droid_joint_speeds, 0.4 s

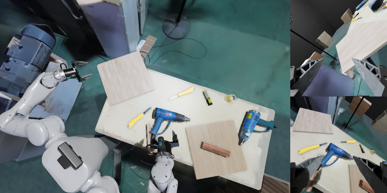R joints 14 4 3 -129 55 53 36, 390 -223 273, 58 36 -73, 76 -56 32, 82. L joints 151 -45 -138 -106 -14 -26 -27, 344 437 124, 91 -32 -28, -42 -58 -70, 83. Camera 345 -118 1068, 14 14 -98, 70 -71 0

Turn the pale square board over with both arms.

[0.39, -0.93, -0.11, 0.29, -0.41, 0.25, 0.46, 0.01, -0.65, -0.17, 0.41, 0.74, 1.33, -1.05, 0.75, 0.00]
